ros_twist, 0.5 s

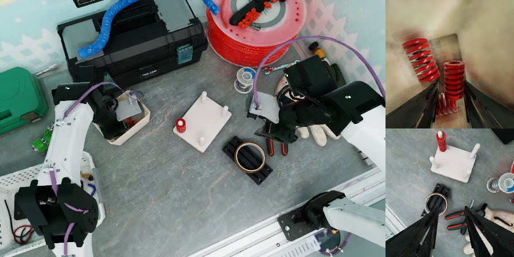R 269 -237 151, 27 32 -91, 77 -64 0, 48. L 458 110 19, -5 -21 -98, -99 -10 7, 41. Camera 142 11 753, 29 -13 -95, -39 -92 0

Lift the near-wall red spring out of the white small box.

right_twist: {linear: {x: 0.039, y: 0.067, z: 0.026}, angular: {x: 0.22, y: -0.08, z: 0.15}}
right_gripper: {position: 0.048}
left_twist: {linear: {x: 0.000, y: 0.001, z: -0.001}, angular: {x: -0.01, y: -0.01, z: 0.00}}
left_gripper: {position: 0.000}
